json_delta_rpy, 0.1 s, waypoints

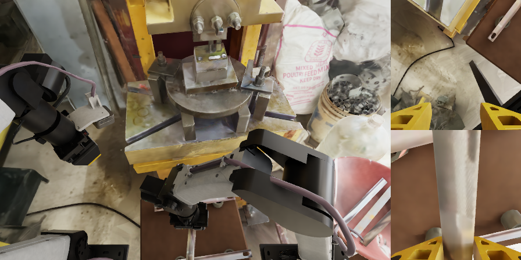R 103 5 663, -5 -10 -99, -6 -99 10, 21. L 213 244 896, 14 -15 -98, -71 -70 0, 39. Camera -59 -19 1347, 58 2 -81, 0 -100 -2

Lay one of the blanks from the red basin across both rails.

{"right": {"position": {"x": -14.9, "y": 48.8, "z": -39.5}, "rotation": {"roll": 1.6, "pitch": -2.2, "yaw": 10.4}, "grip": 0.00}, "left": {"position": {"x": -0.1, "y": 0.1, "z": 0.4}, "rotation": {"roll": 0.2, "pitch": -0.4, "yaw": 0.2}, "grip": 0.43}}
